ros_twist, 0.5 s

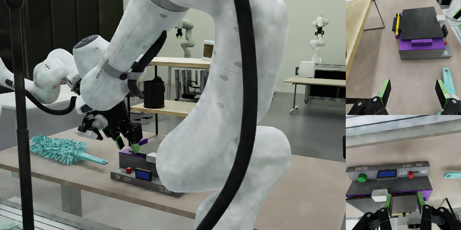R 236 -19 121, 44 -3 -90, 7 100 0, 52. L 415 179 148, -5 -78 -62, -100 7 0, 86. Camera -639 -652 458, 85 47 -22, 49 -87 0

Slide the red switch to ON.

right_twist: {linear: {x: 0.008, y: 0.000, z: -0.036}, angular: {x: -0.01, y: 0.01, z: 0.00}}
right_gripper: {position: 0.000}
left_twist: {linear: {x: 0.000, y: 0.000, z: 0.000}, angular: {x: 0.00, y: 0.00, z: 0.00}}
left_gripper: {position: 0.086}
